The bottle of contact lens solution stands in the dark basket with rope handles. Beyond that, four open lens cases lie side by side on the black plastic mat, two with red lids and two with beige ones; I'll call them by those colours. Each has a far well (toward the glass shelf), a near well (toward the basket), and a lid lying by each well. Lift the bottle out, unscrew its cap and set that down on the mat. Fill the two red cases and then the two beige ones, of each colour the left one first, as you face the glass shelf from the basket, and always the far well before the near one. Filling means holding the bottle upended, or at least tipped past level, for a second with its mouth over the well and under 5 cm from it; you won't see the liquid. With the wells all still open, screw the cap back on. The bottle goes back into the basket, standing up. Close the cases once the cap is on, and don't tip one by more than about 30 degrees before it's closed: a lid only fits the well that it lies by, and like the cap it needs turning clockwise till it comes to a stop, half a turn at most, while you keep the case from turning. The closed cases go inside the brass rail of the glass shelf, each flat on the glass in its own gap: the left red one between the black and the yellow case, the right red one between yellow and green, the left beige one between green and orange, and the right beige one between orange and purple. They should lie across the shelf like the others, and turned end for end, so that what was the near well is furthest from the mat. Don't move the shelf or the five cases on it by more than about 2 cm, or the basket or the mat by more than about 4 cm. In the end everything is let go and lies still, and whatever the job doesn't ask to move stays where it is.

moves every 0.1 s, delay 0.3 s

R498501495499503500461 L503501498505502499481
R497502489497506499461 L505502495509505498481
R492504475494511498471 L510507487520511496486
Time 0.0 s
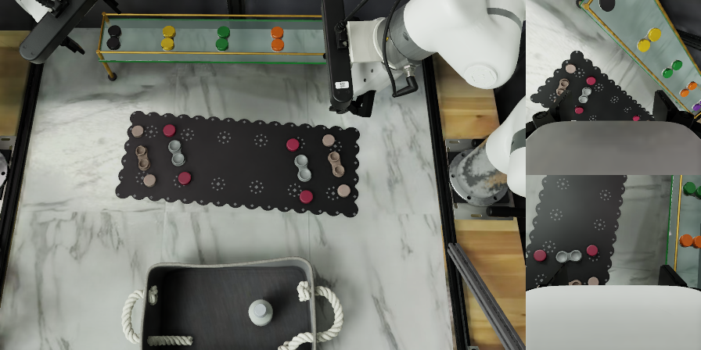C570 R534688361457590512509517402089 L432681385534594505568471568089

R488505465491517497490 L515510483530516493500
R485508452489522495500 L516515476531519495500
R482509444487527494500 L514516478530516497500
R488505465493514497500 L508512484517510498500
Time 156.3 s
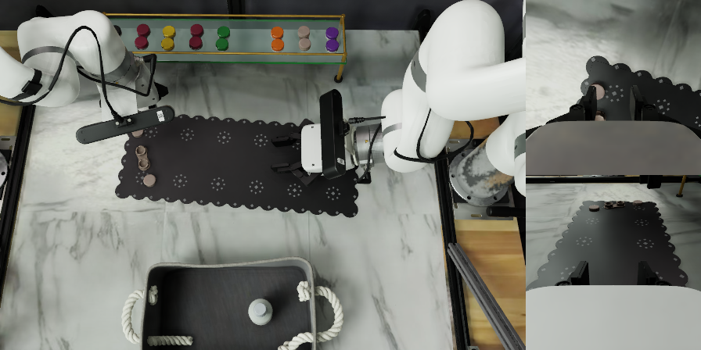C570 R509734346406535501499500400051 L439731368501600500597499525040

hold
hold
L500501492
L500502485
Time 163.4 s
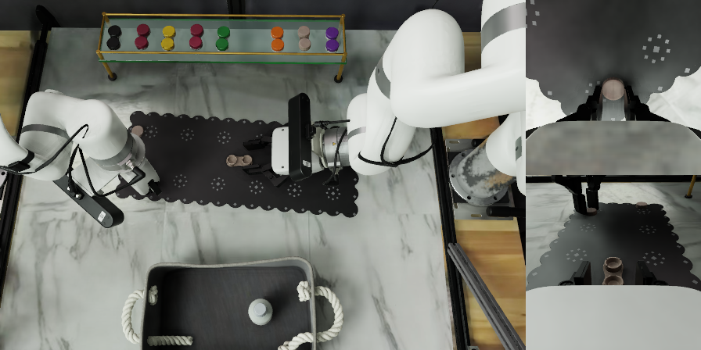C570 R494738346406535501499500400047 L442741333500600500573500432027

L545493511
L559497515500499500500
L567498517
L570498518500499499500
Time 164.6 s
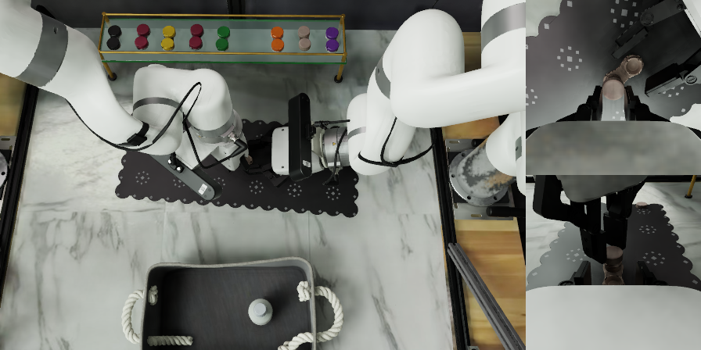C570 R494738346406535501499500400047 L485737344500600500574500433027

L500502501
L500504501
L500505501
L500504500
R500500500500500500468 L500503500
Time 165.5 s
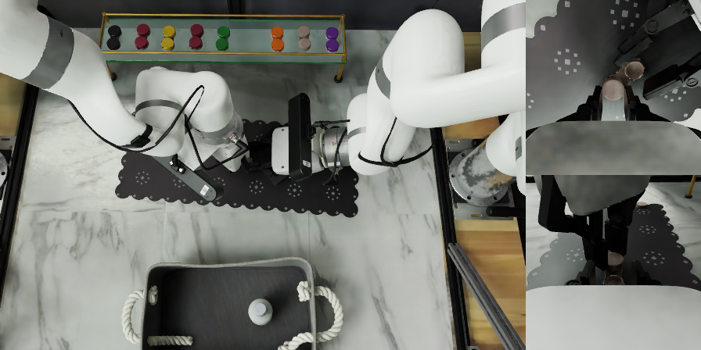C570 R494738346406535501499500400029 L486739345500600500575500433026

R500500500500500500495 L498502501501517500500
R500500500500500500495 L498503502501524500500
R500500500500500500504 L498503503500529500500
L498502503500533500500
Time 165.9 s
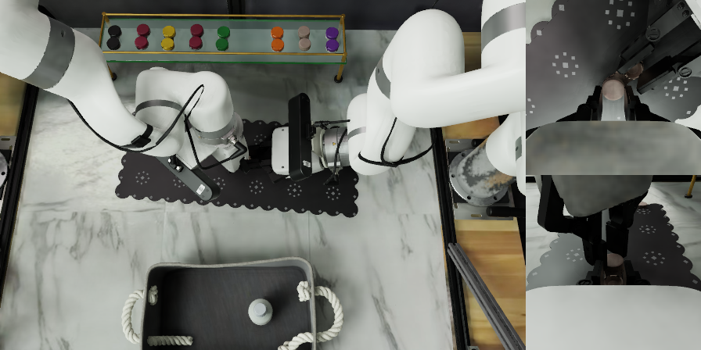C570 R494738346406535501499500400021 L486740345501600500568500427027

L498502503500537501500
L499501504500539501500
L500500504500540500500
L501500504500539500500
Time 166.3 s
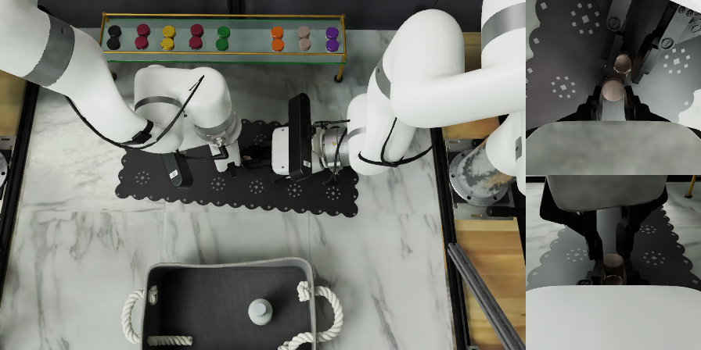C570 R494738346406535501499500400021 L485740346501600500532500405027

L501501504500538500500
L501501504500534500500
L502500503500530500500
L502500502500525500500
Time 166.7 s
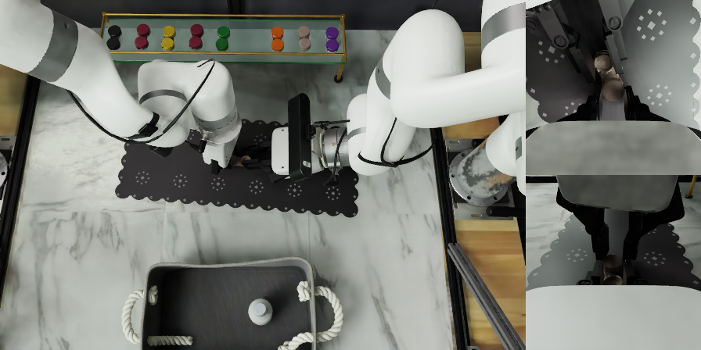C570 R494738346406535501499500400021 L485740348501600500463500407027

L502500502500519500500
L501500501500510500500
hold
hold
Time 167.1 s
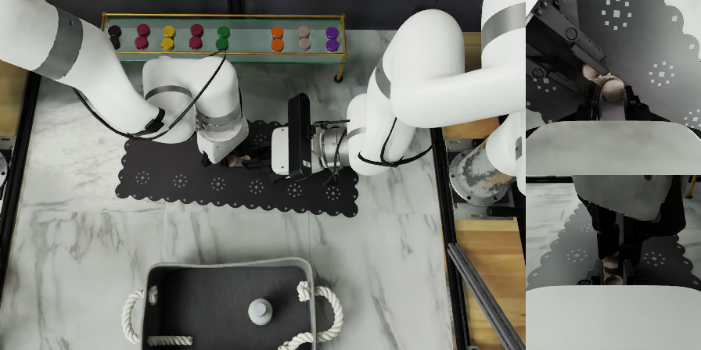C570 R494738346406535501499500400021 L486740349501600500427500432026

hold
L500500501500500500514
L500499501500500500508
L499499499500488500505
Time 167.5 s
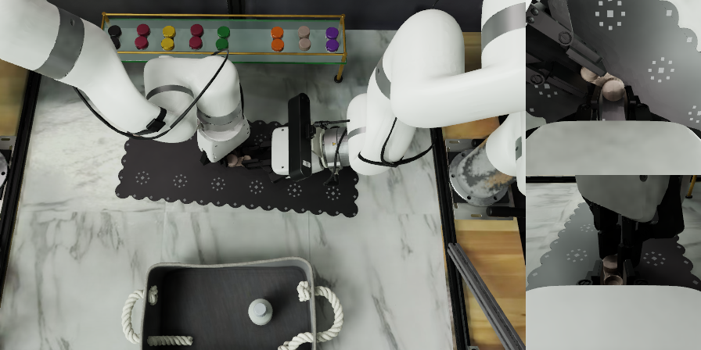C570 R494738346406535501499500400021 L486740349501600500424500435026

L499499498500476500500
L497500497500466500500
L497500496500459500500
L497500495500455501500
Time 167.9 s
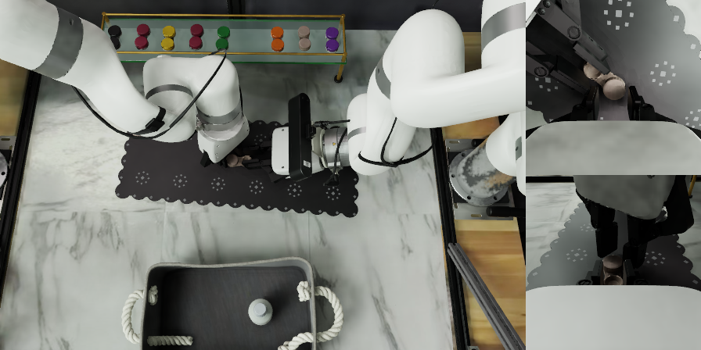C570 R494738346406535501499500400021 L486740349501600500434500425035

L498500495500451500500
L499500495500454500500
L499501495499458500500
L501500496500465500500
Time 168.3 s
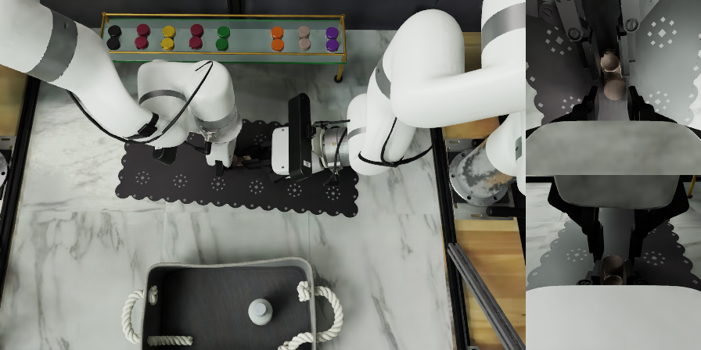C570 R494738346406535501499500400021 L485740347500600500496500400035

L500500497500473500500
L501500498500486500488
L500500499500498500488
L500500499500500500491
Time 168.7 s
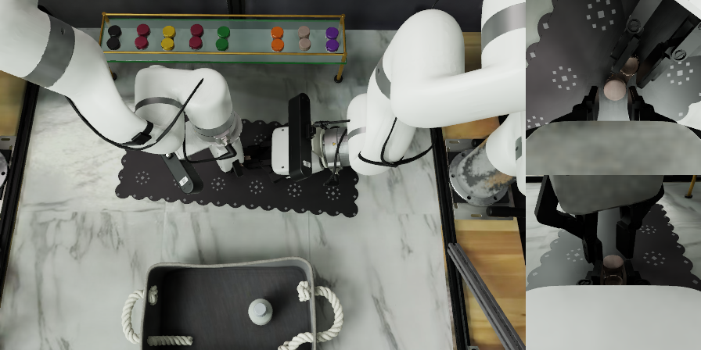C570 R494738346406535501499500400021 L485740346500600500554500416035

hold
L499501501500512500500
L498502501500524500500
L498502503500534500506
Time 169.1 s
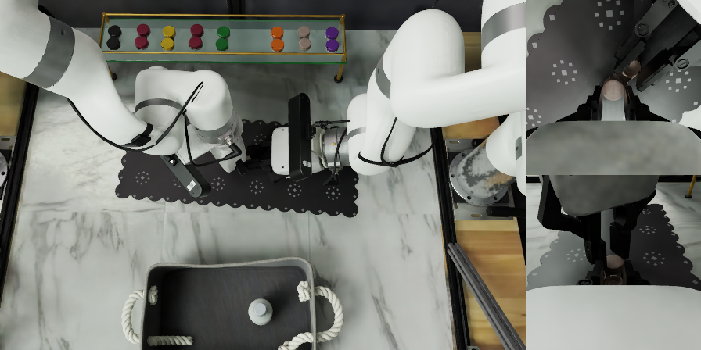C570 R494738346406535501499500400021 L486740345501600500560500420027

L498501504500541500500
L499501504500545501504
L500501505500549501500
L501501504500547500500
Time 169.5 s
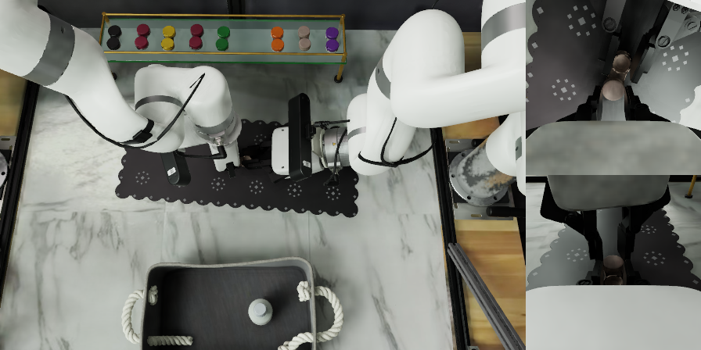C570 R494738346406535501499500400021 L485740346501600500519500402027

L502501503500543500490
L502501502500535500490
L502501501500527500504
L500501500500514500500
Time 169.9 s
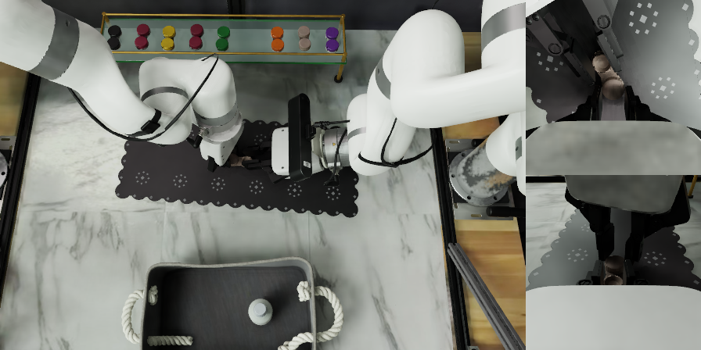C570 R494738346406535501499500400021 L485740349501600500448500414027

hold
hold
hold
hold
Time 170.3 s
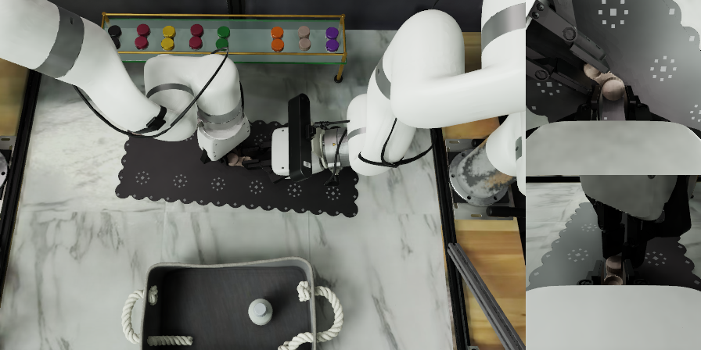C570 R494738346406535501499500400020 L486740349501600500424501435026

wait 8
R500500501500500500526
R500499501500500500526
R507498500500500500519
R514496498500500500506
R531493499 L499496500500495501500
